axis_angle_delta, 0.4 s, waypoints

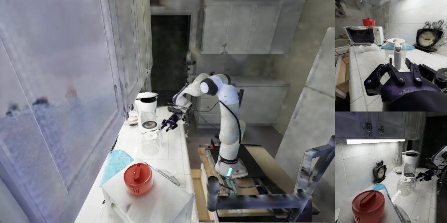R 440 -226 308, 61 76 -23, 78 -63 -1, 52. Camera 454 827 999, -3 -89 -45, -100 4 0

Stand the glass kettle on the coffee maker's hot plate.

position: 3.9 4.2 -2.5; rotation: 0.08 -0.90 -0.43 0.8; gripper: 5.2
